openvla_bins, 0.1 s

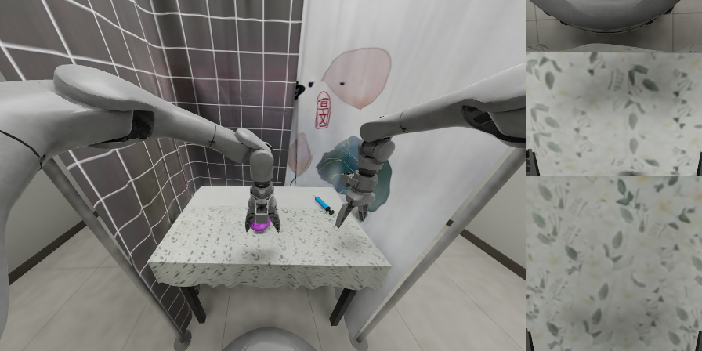R 383 203 664, 2 89 46, 96 -15 25, 119. L -2 224 630, 1 83 55, -100 0 1, 119. Base. Camera 614, -1 -88 -48

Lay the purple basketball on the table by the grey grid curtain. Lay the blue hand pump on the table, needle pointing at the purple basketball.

128 128 128 128 128 128 252 128 128 128 128 128 128 252 132 128 128
